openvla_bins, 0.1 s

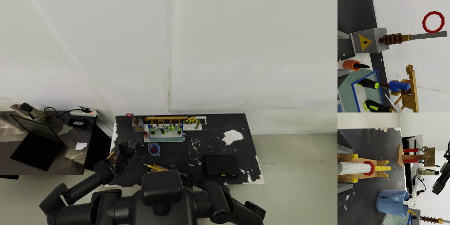R 71 469 1149, -91 -17 39, 34 -83 43, 45. L -257 217 1129, 21 -51 83, 97 21 -11, 45. Camera 1300, 0 -47 -89

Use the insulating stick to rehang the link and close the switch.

124 130 133 128 128 128 106 128 128 128 128 128 128 111
